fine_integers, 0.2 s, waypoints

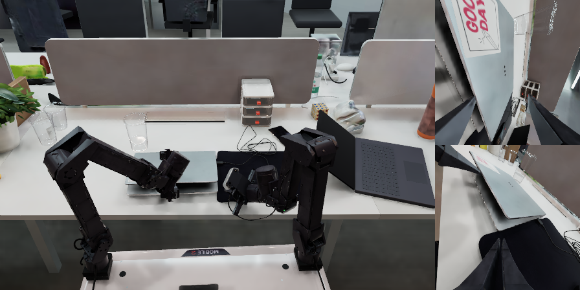R 271 -87 42, 59 71 -39, 80 -46 38, 6. L 307 106 101, 85 1 -52, 52 -2 85, 86. Camera -623 -7 900, 80 -4 -60, -5 -100 0
27114,-8742,4170,-19288,-14796,-15731,631,30740,10614,10118,16185,15920,9171,8640

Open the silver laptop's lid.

27068,-8800,4209,-19347,-14759,-15787,524,30921,10511,10532,15878,16010,9136,8640
